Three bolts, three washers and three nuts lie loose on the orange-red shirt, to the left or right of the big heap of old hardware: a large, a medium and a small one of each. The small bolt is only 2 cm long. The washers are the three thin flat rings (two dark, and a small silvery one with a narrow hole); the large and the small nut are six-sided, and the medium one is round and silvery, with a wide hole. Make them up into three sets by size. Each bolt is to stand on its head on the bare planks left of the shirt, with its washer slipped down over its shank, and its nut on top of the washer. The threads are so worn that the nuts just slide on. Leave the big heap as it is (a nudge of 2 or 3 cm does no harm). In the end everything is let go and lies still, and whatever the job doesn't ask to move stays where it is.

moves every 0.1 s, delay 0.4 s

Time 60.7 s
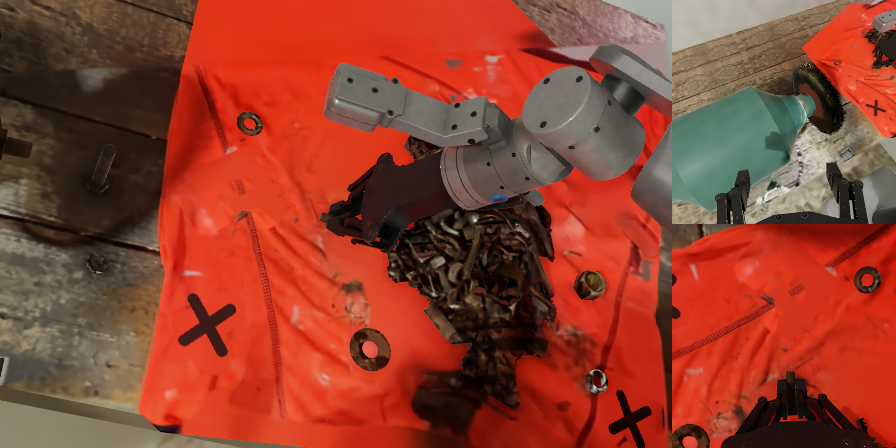C556 R571678344462592503511501599008e643584285 L458608301539558571588499452072e443609188

R501500483501466499500
R500502485500472499500
R500503488500477500500
R501507493500487500500
R500511497500495499500e490500502
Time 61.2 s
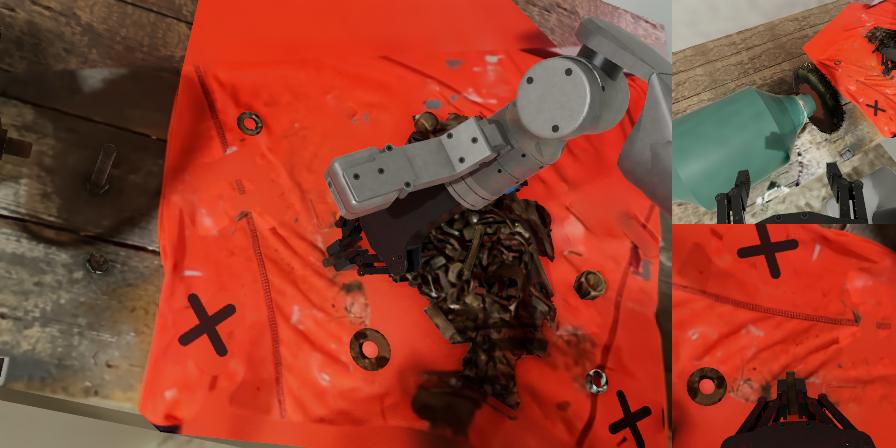C556 R572678334467592481450500587008e636583287 L458608301539558571588499452072e443609188

R500507500500499499514e492498501
R500501501501499499513
R501499502501500500510
R502499500
R502499500506500494500
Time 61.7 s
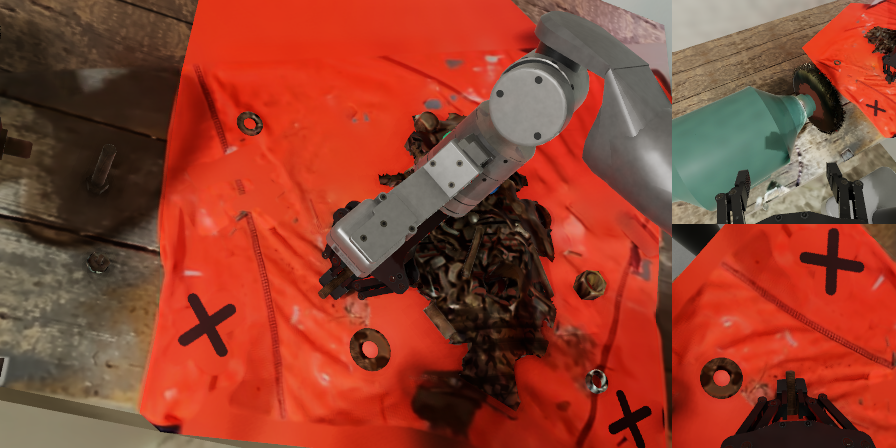C556 R572681329473592473429500570009e631584289 L458608301539558571588499452072e443609188

R502499501512500488500
R502499500519499481500
R501498499524498477500
R500496498526497475500
R500495499527497475500e466484498
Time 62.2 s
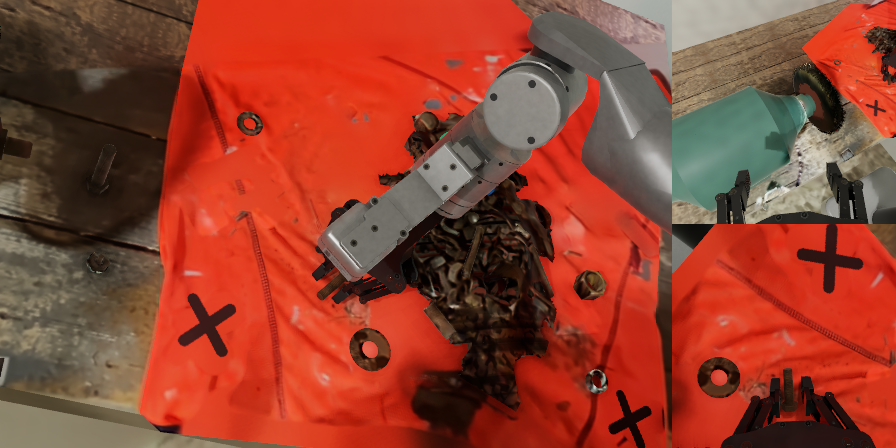C556 R572681330478595478430500571020e629581288 L458608301539558571588499452072e443609188

R499496499522498480500e472498500
R494498494514499487500
R497500496507499493500
R499500499502498497500
R501499502
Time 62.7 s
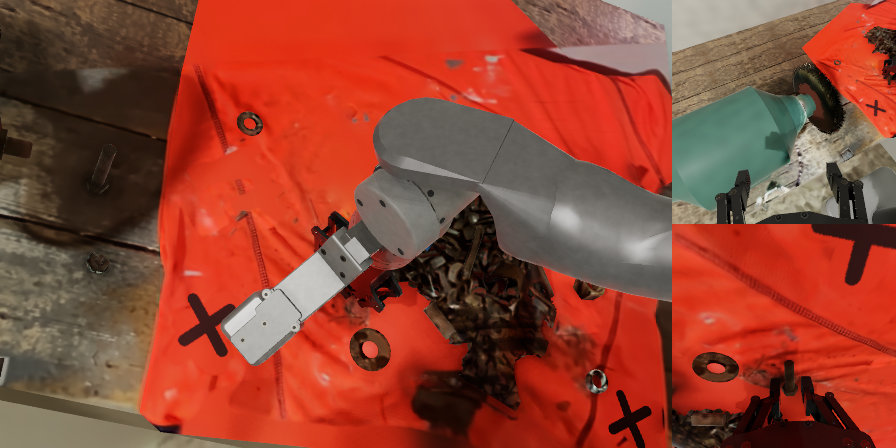C556 R574680332520596520430500571020e617568287 L458608301539558571588499452072e443609188

R500498502e502502501
R500498502e502502501
hold
hold
hold
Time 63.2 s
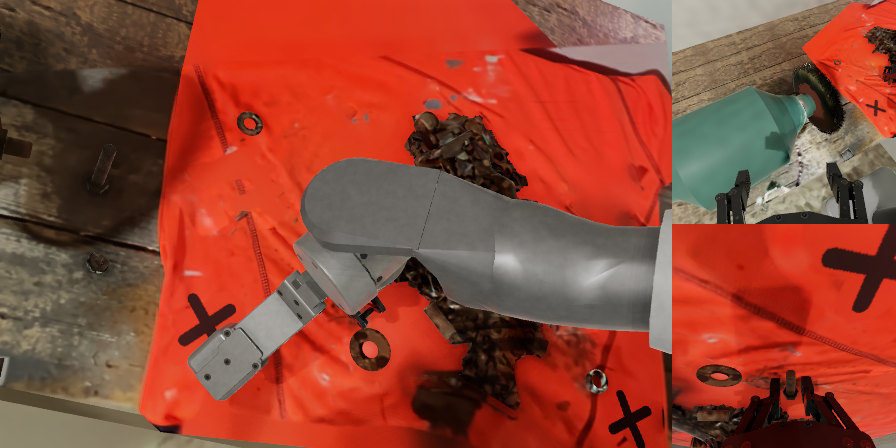C556 R573680330529592528428501570020e611568287 L458608301539558571588499452072e443609188

R500502500501501500500
R500504500501502500500
R500504500500501500495
R500503500500500500495e508512504
R500502500500500500491e508510504
R499502497499501501492
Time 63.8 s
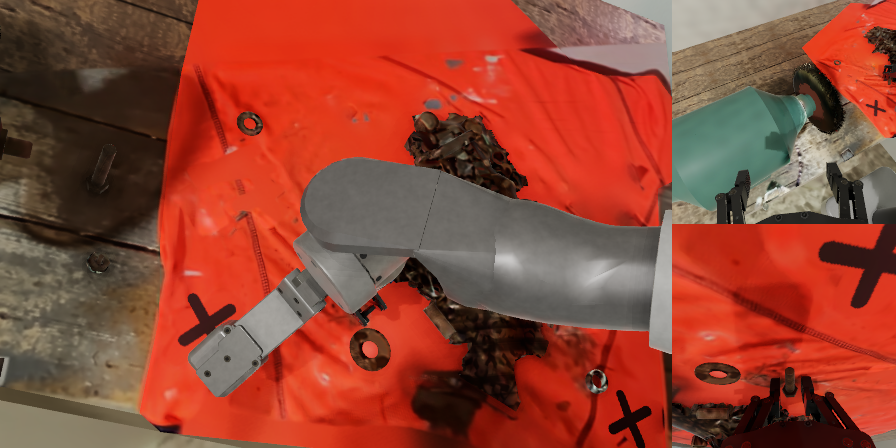C556 R573680331529591528429500571020e612569288 L458608301539558571588499452072e443609188

R499501498499500500493
R500500499499500500495
R500500500500500500495
R501500500500500500495
R500500500500500500495
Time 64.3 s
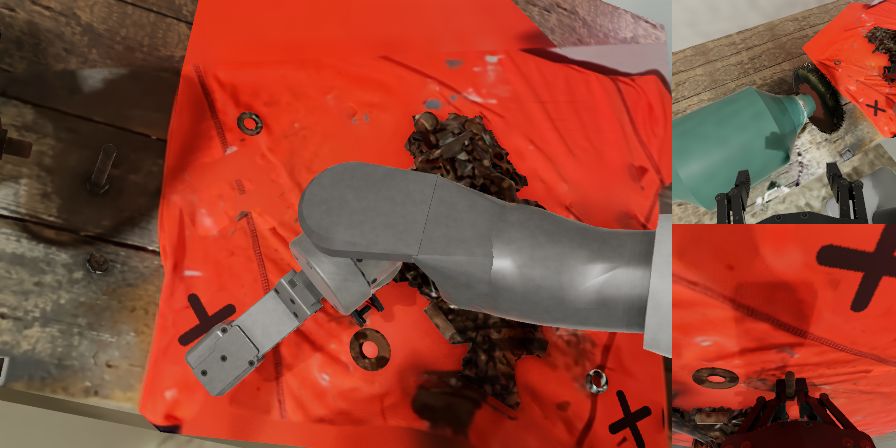C556 R573681331529591529430500571010e613572289 L458608301539558571588499452072e443609188

R500500500500500500505
hold
R497489499499501503500
R494478497497502506500
R483479494492504517500
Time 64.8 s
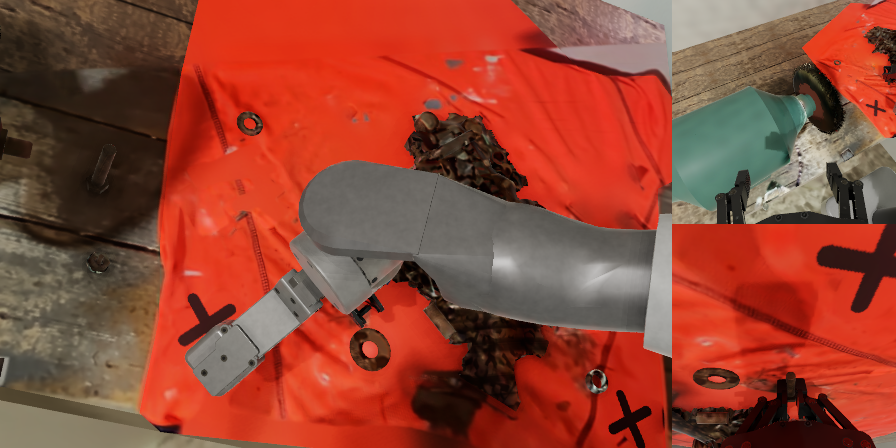C556 R573681331529591528430500571008e614572288 L458608301539558571588499452072e443609188

R473487490488507527500
R469493487486509532500
R466495485485509533500
R465496484484509533500
R465496484483509533500
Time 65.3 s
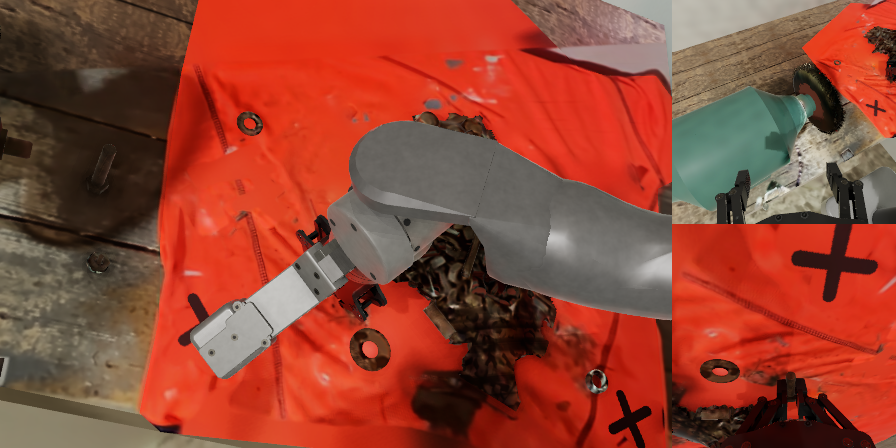C556 R568675329514597520433494574008e622571287 L458608301539558571588499452072e443609188

R464497484483509533500
R463497485482510532500
R461498484480509531500
R459499485479509530500
R458501485478509529500
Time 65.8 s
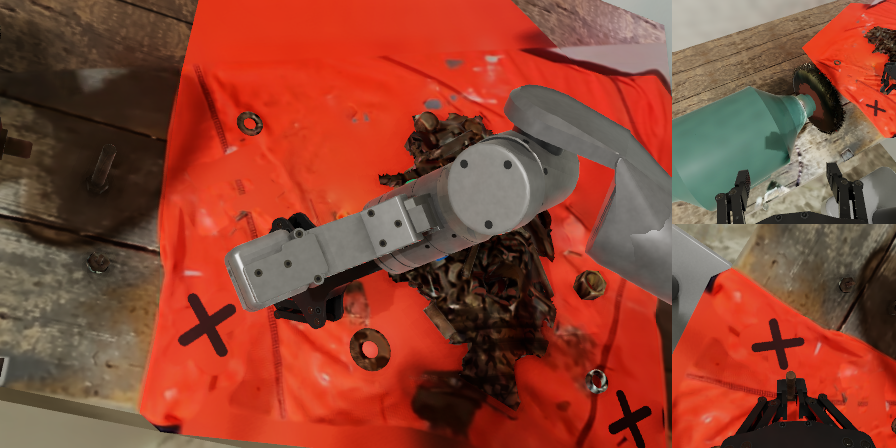C556 R549671321457590498453480586008e643587284 L458608301539558571588499452072e443609188

R458502484478508529500
R469512488484506520500
R481523493490504511500
R491515497495502505500
R497506499
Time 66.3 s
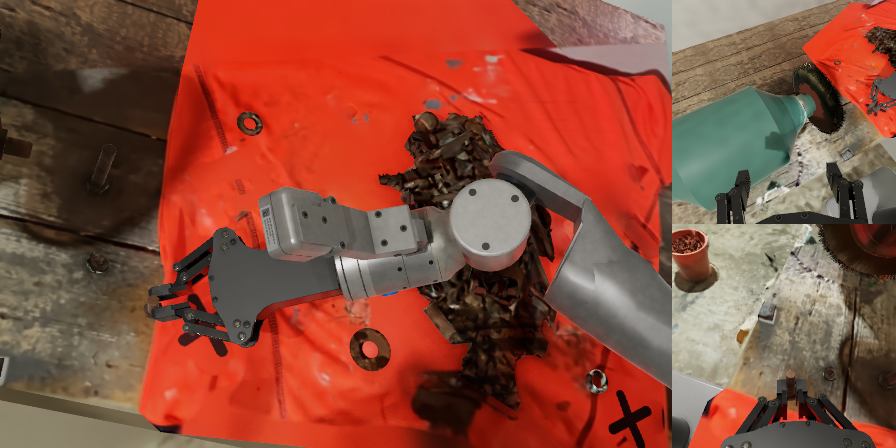C556 R530669315418554484475489596008e647608281 L458608301539558571588499452072e443609188

hold
hold
hold
hold
hold
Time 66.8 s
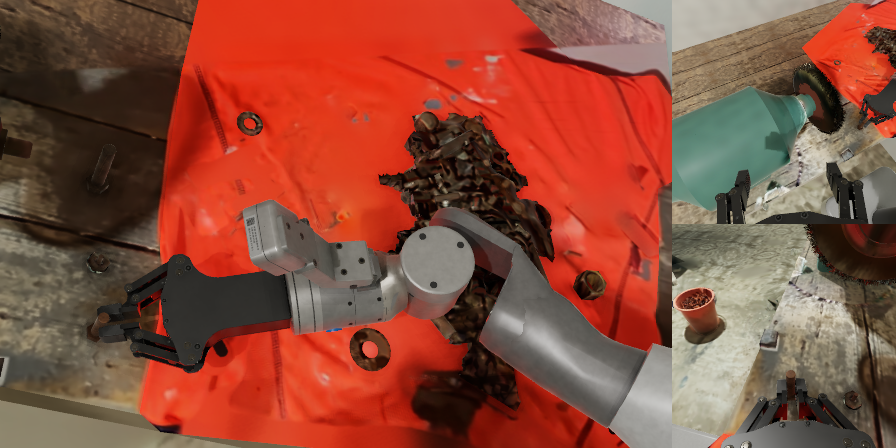C556 R521674312407533483482500598008e642622279 L458608301539558571588499452072e443609188

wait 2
R499502500
R499505500
R500505499
R501505499
R501505499
R501505499
R501505499
R501505499
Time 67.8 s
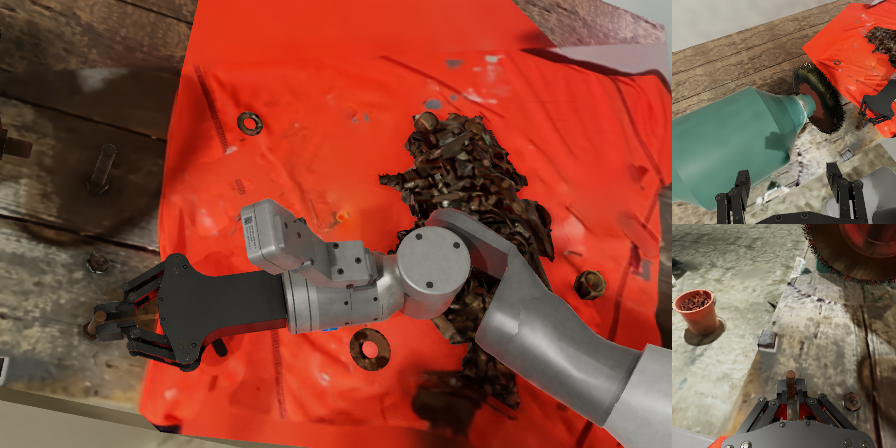C556 R520675312407533483482500598008e641622279 L458608301539558571588499452072e443609188

R500505498
R500505498
R500505499
R501505500
R501505499
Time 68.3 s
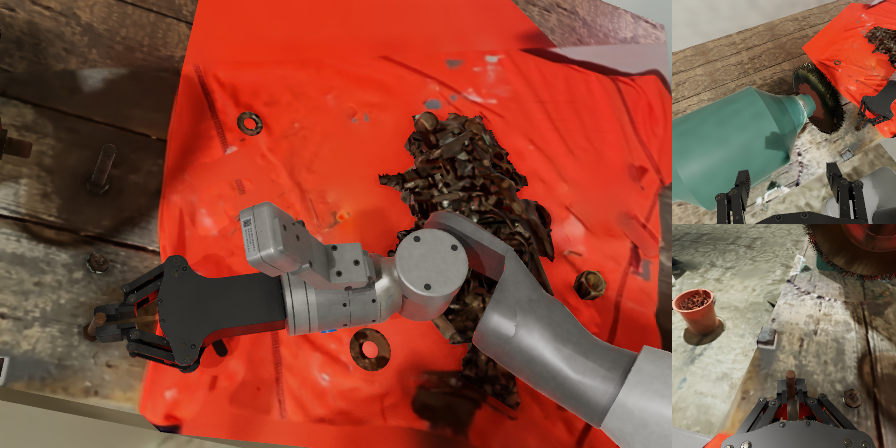C556 R520676312407533483482500598008e641623279 L458608301539558571588499452072e443609188

R501506499
R500500500500500500500
hold
hold
hold
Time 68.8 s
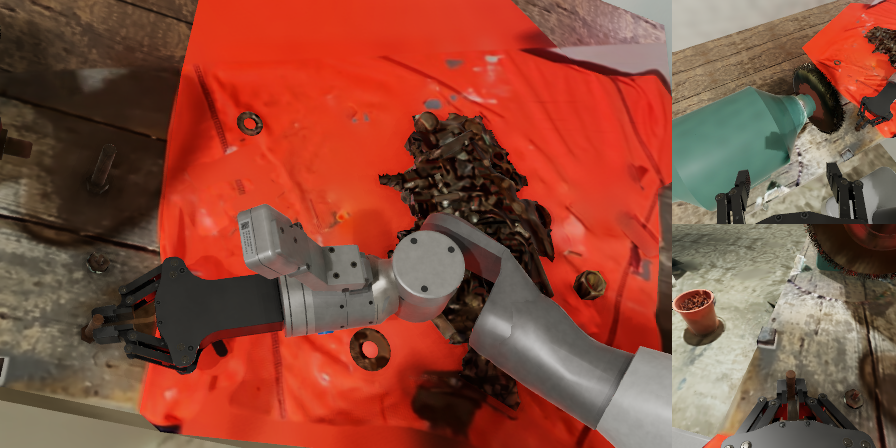C556 R520676312407532483482500598008e641623279 L458608301539558571588499452072e443609188

R500501500500500500514
R500501500500500500513
R500500500500500500510
hold
hold
hold
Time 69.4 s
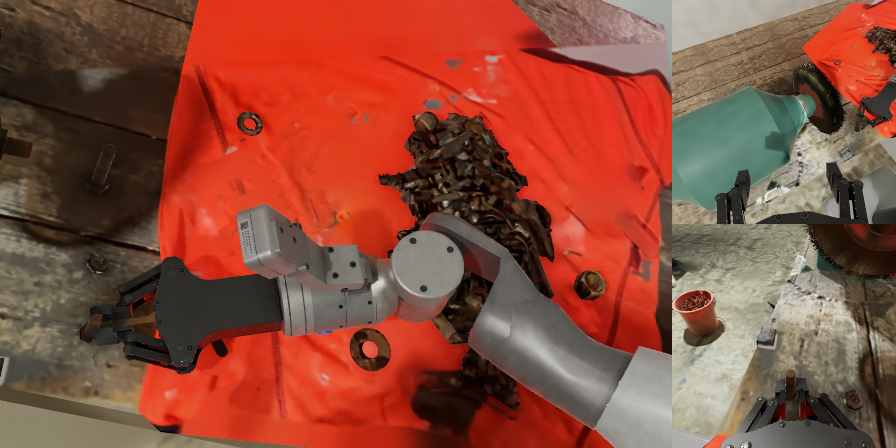C556 R520677312407532483482500598015e640623279 L458608301539558571588499452072e443609188

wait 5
R508496502
R516491504
R521490517500503497517
R520492526500505493517
R521493543500508488511
R523493555499511485500
